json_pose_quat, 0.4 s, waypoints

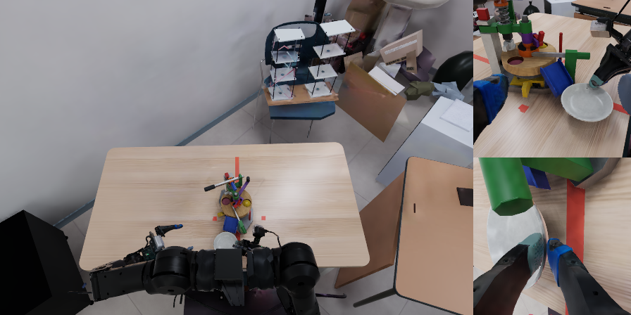R 172 -5 44, 47 58 -67, -2 -75 -66, 5. L 164 184 187, 47 -88 -4, -88 -47 -1, 83. Camera -131 -18 1224, 52 1 -86, -2 -100 -2
{"right": {"position": [0.172, -0.005, 0.044], "rotation": [0.339, -0.910, 0.094, -0.221], "gripper": 0.005}, "left": {"position": [0.164, 0.184, 0.187], "rotation": [0.355, 0.616, -0.374, 0.596], "gripper": 0.083}}

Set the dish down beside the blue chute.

{"right": {"position": [0.173, -0.005, 0.032], "rotation": [0.342, -0.908, 0.092, -0.222], "gripper": 0.000}, "left": {"gripper": 0.084}}
